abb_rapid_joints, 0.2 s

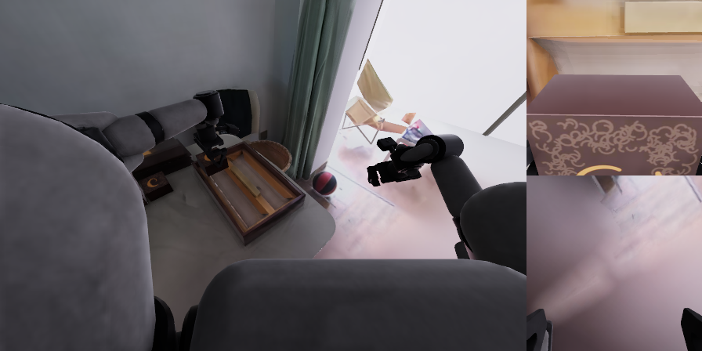R joints 1 42 15 -127 53 89 19, 491 -358 89, 45 -16 -88, 7 -97 22, 89. L joints -56 38 -51 -86 -12 68 -78, 563 246 118, -1 0 -100, -80 -60 1, 85. Torso joints 564. Base. Camera 61 62 543, 70 0 -72, 0 -100 0
T_ROB_R: MoveAbsJ [0.9,42.0,15.4,-126.8,52.7,89.4,19.2], vmax, fine, tool0;
T_ROB_R: g_MoveTo 89.1;
T_ROB_L: MoveAbsJ [-56.0,38.1,-50.7,-85.6,-11.9,68.5,-77.6], vmax, fine, tool0;
T_ROB_L: g_MoveTo 84.7;
Set_torso [563.8];
Set_base [0.0,0.0,0.0];

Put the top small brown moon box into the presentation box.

T_ROB_L: MoveAbsJ [-56.0,37.1,-50.7,-85.2,-11.9,68.9,-77.4], vmax, fine, tool0;
T_ROB_L: g_MoveTo 44.7;
